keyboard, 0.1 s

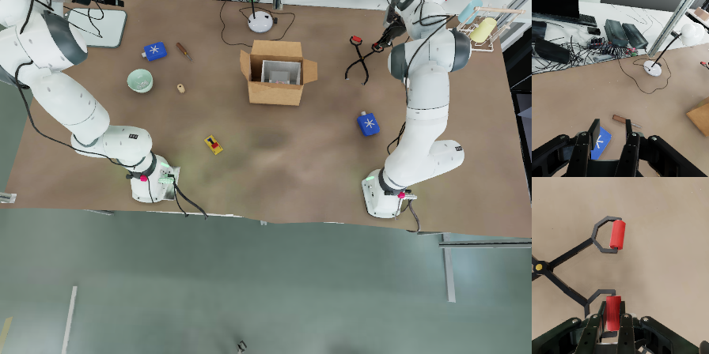R 579 1141 999, -34 94 7, 28 3 96, 21. L -601 885 976, 61 68 42, 76 -33 -56, 38. Camera 1201, 1 97 26, 100 -1 0

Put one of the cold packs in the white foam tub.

R> f6 x20 L> a5 f13 s2 i1 e2
